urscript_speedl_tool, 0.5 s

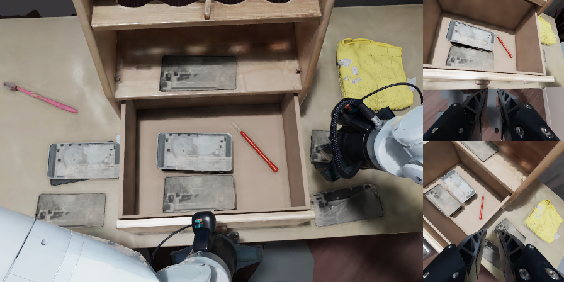R 221 619 187, -24 93 29, 70 -4 71, 19. L 39 683 29, 25 89 39, 95 -29 6, 19. Camera 835, 1 96 30, 100 -2 0

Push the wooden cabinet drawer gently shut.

speedl(in_tool([-0.013, 0.011, -0.020, 0.07, 0.05, 0.01]), a=5) # right
rq_move(197) # right
speedl(in_tool([-0.011, -0.008, 0.023, -0.03, 0.04, -0.01]), a=5) # left
rq_move(198) # left
